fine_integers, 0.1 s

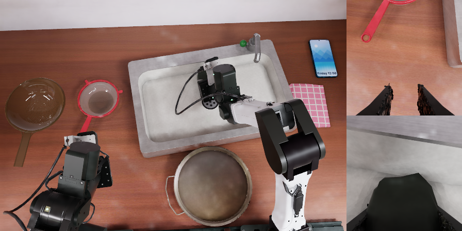R 507 -95 23, 74 22 -64, 31 -95 4, 47. L 197 232 176, 56 6 -83, 10 -100 0, 21. Camera 19 34 909, 38 -1 -93, -4 -100 -1
50687,-9537,2319,-27165,-4572,-12835,4735,19664,23205,17648,-29689,-1412,-9189,2129

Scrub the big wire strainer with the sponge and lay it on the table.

51065,-14700,1787,-27658,-2795,-13613,562,19648,23217,17627,-29691,-1404,-9206,2152
